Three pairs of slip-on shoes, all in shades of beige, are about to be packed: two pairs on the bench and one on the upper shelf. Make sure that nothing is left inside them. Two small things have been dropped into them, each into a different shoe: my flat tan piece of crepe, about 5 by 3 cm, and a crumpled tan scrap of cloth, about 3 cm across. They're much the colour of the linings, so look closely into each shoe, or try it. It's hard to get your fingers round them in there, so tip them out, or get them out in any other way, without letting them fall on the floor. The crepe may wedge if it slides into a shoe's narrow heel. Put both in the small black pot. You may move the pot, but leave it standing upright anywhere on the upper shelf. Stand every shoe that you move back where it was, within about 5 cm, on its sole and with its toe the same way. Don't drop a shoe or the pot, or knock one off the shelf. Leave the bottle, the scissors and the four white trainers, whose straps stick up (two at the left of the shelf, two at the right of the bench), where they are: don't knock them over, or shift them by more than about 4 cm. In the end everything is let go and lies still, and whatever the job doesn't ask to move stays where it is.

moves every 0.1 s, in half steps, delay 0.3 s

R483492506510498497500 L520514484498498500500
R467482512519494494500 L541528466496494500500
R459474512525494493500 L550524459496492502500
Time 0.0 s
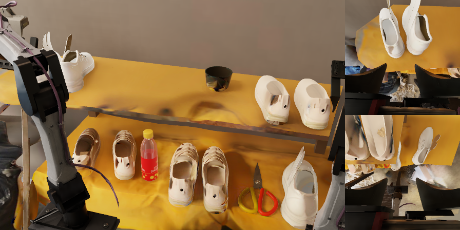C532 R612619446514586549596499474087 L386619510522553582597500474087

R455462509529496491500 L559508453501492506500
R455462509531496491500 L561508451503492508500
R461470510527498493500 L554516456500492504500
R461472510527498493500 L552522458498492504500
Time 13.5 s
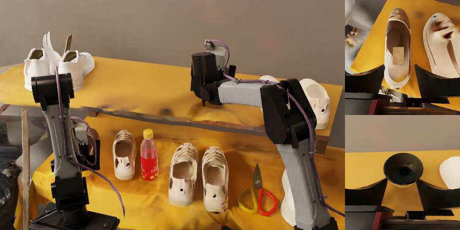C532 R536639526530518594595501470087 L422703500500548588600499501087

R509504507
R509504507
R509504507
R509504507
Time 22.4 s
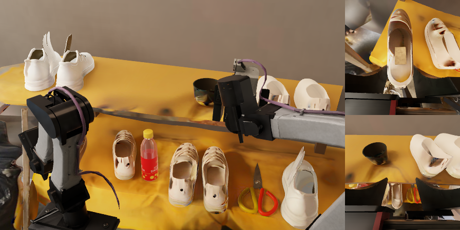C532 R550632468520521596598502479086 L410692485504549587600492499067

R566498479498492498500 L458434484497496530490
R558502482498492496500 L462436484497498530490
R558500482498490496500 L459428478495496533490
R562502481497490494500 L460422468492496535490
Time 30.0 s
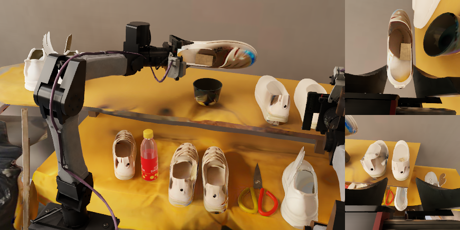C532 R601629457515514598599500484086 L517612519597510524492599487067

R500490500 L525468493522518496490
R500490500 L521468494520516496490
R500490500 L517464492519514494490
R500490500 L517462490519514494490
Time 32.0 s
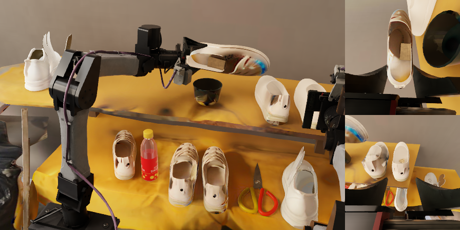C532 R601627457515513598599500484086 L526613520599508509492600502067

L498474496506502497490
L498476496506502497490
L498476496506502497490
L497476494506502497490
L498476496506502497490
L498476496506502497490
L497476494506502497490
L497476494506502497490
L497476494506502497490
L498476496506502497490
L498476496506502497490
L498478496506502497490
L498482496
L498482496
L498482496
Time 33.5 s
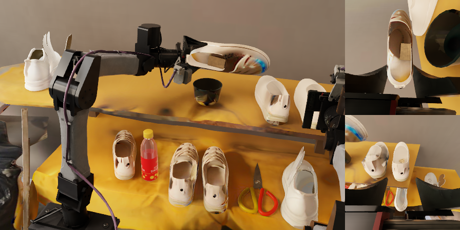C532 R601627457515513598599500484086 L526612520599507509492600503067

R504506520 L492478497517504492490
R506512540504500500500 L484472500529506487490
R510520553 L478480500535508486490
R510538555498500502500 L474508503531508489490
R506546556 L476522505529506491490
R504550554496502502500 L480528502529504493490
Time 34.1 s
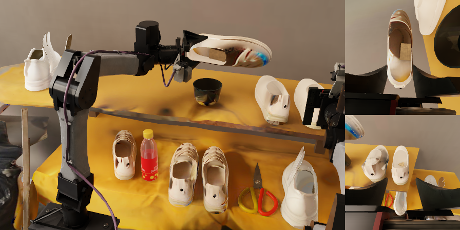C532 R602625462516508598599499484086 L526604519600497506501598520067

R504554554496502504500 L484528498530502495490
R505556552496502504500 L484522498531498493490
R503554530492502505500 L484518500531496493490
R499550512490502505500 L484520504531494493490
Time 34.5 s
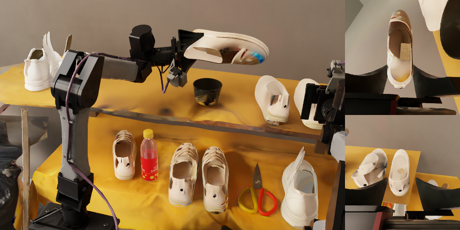C532 R604628472514505599599499486086 L523602518599489499511591541067

R496536500492502505500 L483516506531492493490
R494534501494502505500 L483512508531492491490
R494534501494502505500 L481506508531490491490
R494534501494502505500 L483500510531490491490
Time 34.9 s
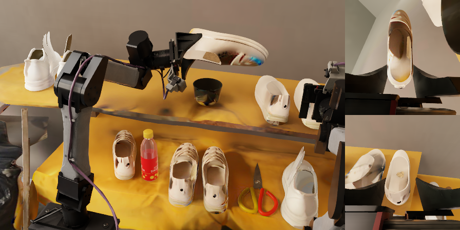C532 R605630476515506599599499485086 L522600515598482494518578560067

R496536498492502505500 L481494512531488489490
R496538498492502505500 L481486514533488486490
R496538498492502505500 L481480514535488486490
R496538498492502505500 L481472514537488484490
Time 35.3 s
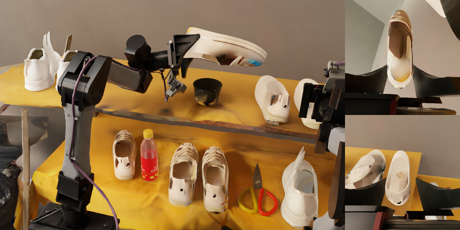C532 R605630476515505599599499485086 L521598512597477489523560577067

R496538498492502505500 L484476516525488487490
R496538498492502505500 L486486520511488491490
R496536498492502505500 L488492521501488494490
R498528500494500505500 L488492523499488494490
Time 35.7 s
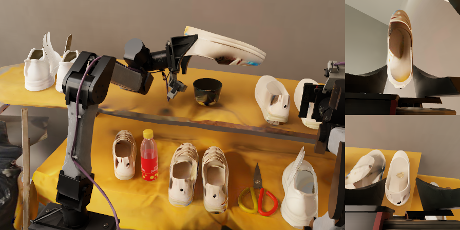C532 R605630476515506599599499485086 L520596511596475485525544586067

R500514500 L485488526483484496490
R498508498 L483486528468480497490
R498508498 L478478522459476496490
R498508498 L473462511459472494490
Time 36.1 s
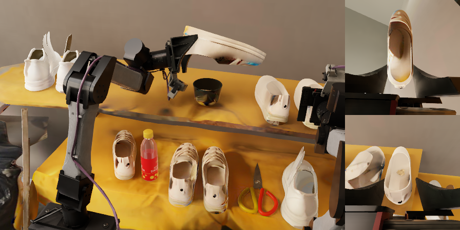C532 R604633476516508598599500484086 L520597511596476485525545586067

R500508498 L472452505461470492490
R500508498 L475456507459468492490
R498508498 L481466506457468494490
R498508498 L481474508455468495490
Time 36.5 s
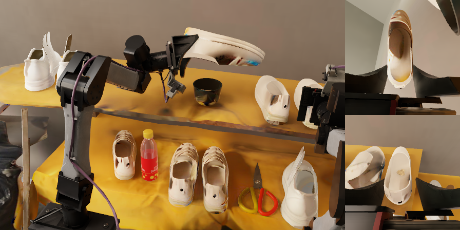C532 R604633476516508598599500484086 L519597514598479500514567573067

R500508498 L479476508455468495490
R500508498 L479478506455468495490
R498508498 L476480505455468497490
R500508498 L476478503457468496490
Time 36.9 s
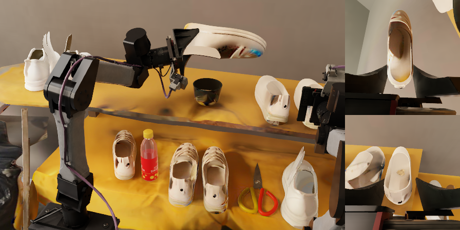C532 R604633476516508598599500484086 L520596514598483514506582557067

R500508498 L476474501459468494490
R500508498 L476464499461468494490
R500508498 L474452497463468494490
R500508498 L471442493467468491490
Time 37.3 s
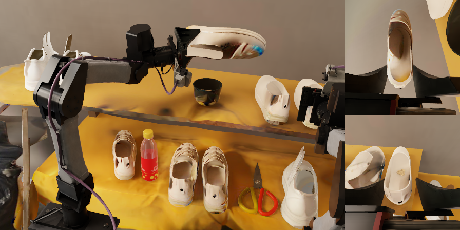C532 R604633476516508598599500484086 L520600514596495528495594533067

R498506500 L469436489469468489490
L470440487467468489490
L470446487465468490490
L470448487467466489490
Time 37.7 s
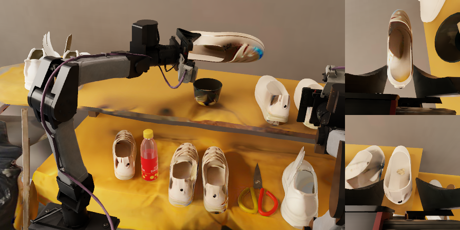C532 R604634476516509598599500484086 L520601513591509540487599507067

L468450487467466489490
L468450485467466489490
L470454485467468489490
L474460487469470489490
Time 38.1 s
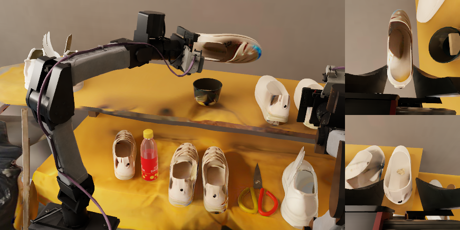C532 R604634476516508598599500484086 L519602511584523549484597482067

L481470494477474490490
L486484497477476492490
L486496497473476495490
L487496495473476495490
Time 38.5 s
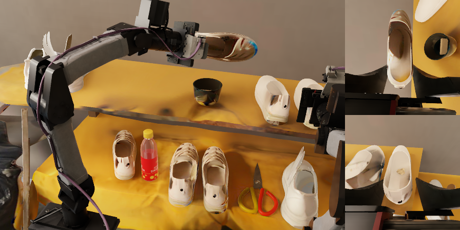C532 R604634476516509598599500484086 L516597507578531554488593464067

L490486501483482492490
L492480505493486491490
L492482505499490492490
L492486503500492496490
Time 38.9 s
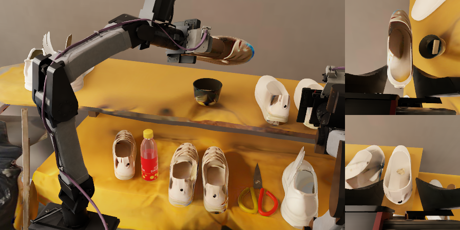C532 R604634476516509598599500484086 L515599506573540556490586450067

L494488503500494496490
L494486503502496496490
L496486502502496496490
L494486503502496496490
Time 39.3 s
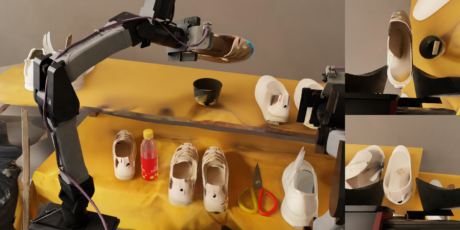C532 R604634476516509598599500484086 L514599506572540557492586449067

L494486503502496496490
L496486502502496496490
L496486502502496496490
L494484503502496496490
L494484503502496496490
L494484503502496496490
L496486502502496496490
L496486502502496496490
L496488502
L496488502
L496488502
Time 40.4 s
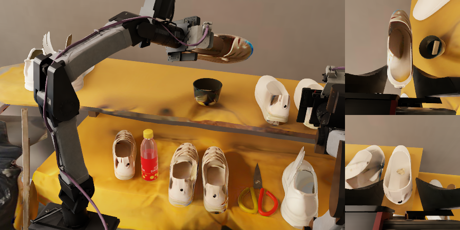C532 R604634476516509598599500484086 L514599506572540557492586449067

L496490502
L496492502
L496492502
L498492502
L498492502
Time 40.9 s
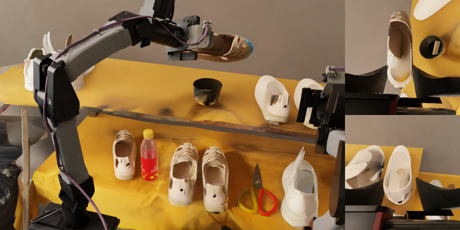C532 R604634476516509598599500484086 L514598506572540557493586449067

L498492502
R500498500500500500460 L467492495498492498490
R500500500500500500460 L438492486494486497490
R500498500500500500460 L428490482494484497490
R502500498500502498460 L409484475495480494490
R502498500500502498460 L401488472493480495490
R504500498500502500460 L407502476492480497490
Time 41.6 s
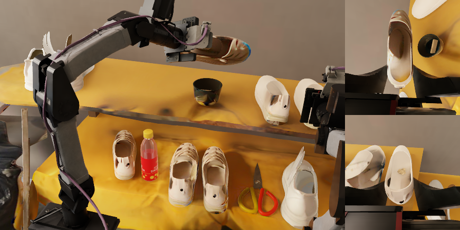C532 R604634476515509599599501485066 L510599505570542558494584446067

R503470506503504510490 L411508477490480499490
R503442514508508517490 L411516477488480499490
R504424520510510523490 L417518479490480499490
R499404526517512526490 L415514475492480497490
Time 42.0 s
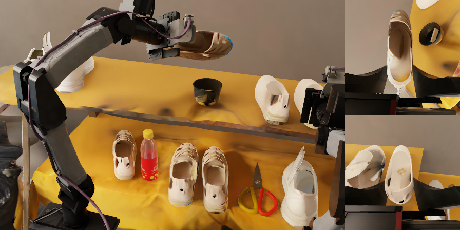C532 R604634476515509599599501485066 L496595501565542564502583444067

R493382531523512528490 L412514471490480497490
R493372529527512525490 L417516473490480499490
R489358531531514527490 L421516472490480497490
R483354532531516531490 L420520470490480497490
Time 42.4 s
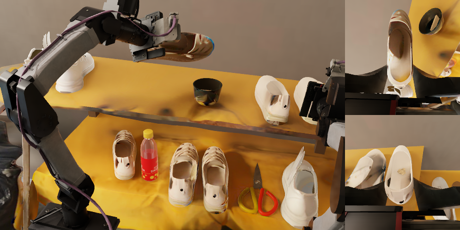C532 R603631479517513598597514481066 L483596498558545568508580440067

R481366528529516529490 L425524472490482499490
R473374527529518531490 L426522468490482499490
R465378526530518533490 L426524464490480497490
R466386524530518533490 L434526467490482497490
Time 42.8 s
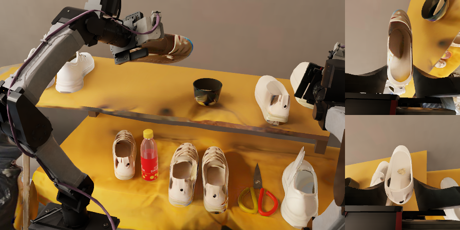C532 R599620485520510598593529478066 L469596494549547573516578439067

R460394522530520535490 L432526465490480497490
R452400521528522537490 L430528463488480497490
R454408519528520533490 L436530465488480499490
R451414515528520535490 L438528462490480499490
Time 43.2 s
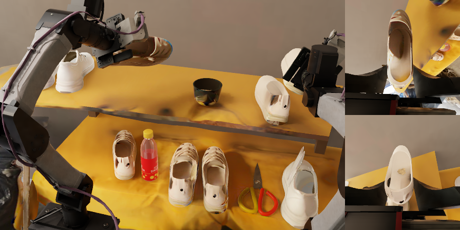C532 R591612490524507597586544476066 L457597489541549577524576439067

R451416513528522537490 L437528460490478497490
R453414513530520535490 L440530462488478497490
R451416513530520537490 L442530462488478499490
R449418511530522539490 L441532460488476499490
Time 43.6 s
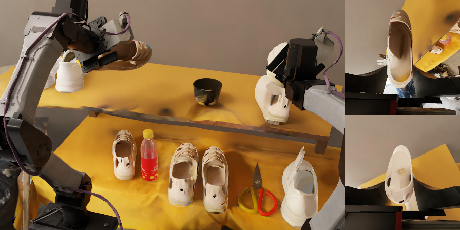C532 R577610495528508596576559473066 L443599482527553580535572441067

R451420509530520537490 L446526462492478501490
R447422510530520537490 L445524458492476501490
R445424510530522539490 L445526456490474501490
R450426507530522537490 L454526463490478501490
